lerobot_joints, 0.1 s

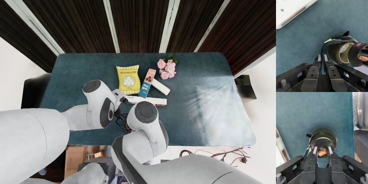R joints 32 -9 15 -162 26 161 79, 281 35 112, 3 18 -98, -98 19 0, 21. L joints -12 -4 -8 -160 -27 150 -2, 324 112 76, -14 -19 -97, -61 -76 23, 5. Camera 183 -10 775, 40 3 -92, 4 -100 -2
{"right_j1.pos": 32.0, "right_j2.pos": -8.8, "right_j3.pos": 15.3, "right_j4.pos": -161.9, "right_j5.pos": 25.9, "right_j6.pos": 160.7, "right_j7.pos": 78.8, "right_grip.pos": 24, "left_j1.pos": -11.6, "left_j2.pos": -3.8, "left_j3.pos": -7.6, "left_j4.pos": -160.4, "left_j5.pos": -27.2, "left_j6.pos": 149.5, "left_j7.pos": -1.5, "left_grip.pos": 6}

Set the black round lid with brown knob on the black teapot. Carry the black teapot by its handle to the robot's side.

{"right_j1.pos": 31.5, "right_j2.pos": -8.7, "right_j3.pos": 15.9, "right_j4.pos": -161.0, "right_j5.pos": 24.5, "right_j6.pos": 160.2, "right_j7.pos": 81.2, "right_grip.pos": 1, "left_j1.pos": -12.2, "left_j2.pos": -3.2, "left_j3.pos": -7.3, "left_j4.pos": -160.8, "left_j5.pos": -27.9, "left_j6.pos": 152.0, "left_j7.pos": -0.1, "left_grip.pos": 0}
